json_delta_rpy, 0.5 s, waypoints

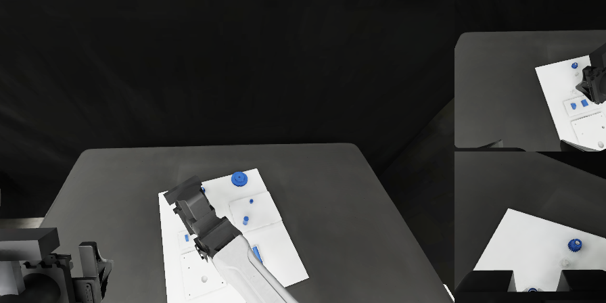R 492 80 53, 61 41 -67, 56 -83 0, 10. L 341 243 228, 76 -2 -65, -3 -100 0, 74. Camera 269 -7 642, 63 -4 -77, -6 -100 1

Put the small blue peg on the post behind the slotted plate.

{"right": {"position": {"x": -7.9, "y": 2.4, "z": -11.7}, "rotation": {"roll": -0.5, "pitch": 0.7, "yaw": 0.7}, "grip": 0.00}, "left": {"position": {"x": 0.3, "y": 0.0, "z": 0.1}, "rotation": {"roll": 0.1, "pitch": 0.0, "yaw": 0.1}}}
